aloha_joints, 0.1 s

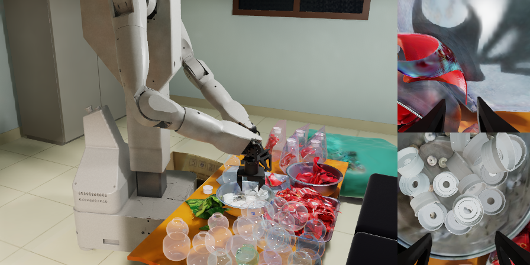R joints -16 -33 44 71 32 -13 61, 482 -215 122, -2 20 -98, 100 7 -1, 66. L joints 20 23 -59 -61 -78 -1 30, 551 90 74, 49 -16 -86, -48 78 -41, 33. Torso joints -444. Base. Camera 526 -1786 935, -15 93 -34, 99 16 0
[0.345, 0.395, -1.022, -1.071, -1.361, -0.016, 0.516, 0.36, -0.272, -0.577, 0.766, 1.245, 0.557, -0.234, 1.065, 0.73, -0.444, 0.000, 0.000, 0.000]

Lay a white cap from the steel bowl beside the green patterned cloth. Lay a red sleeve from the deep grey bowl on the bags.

[0.319, 0.444, -0.963, -1.210, -1.277, -0.006, 0.683, 0.42, -0.272, -0.577, 0.766, 1.245, 0.557, -0.234, 1.065, 0.73, -0.444, 0.000, 0.000, 0.000]
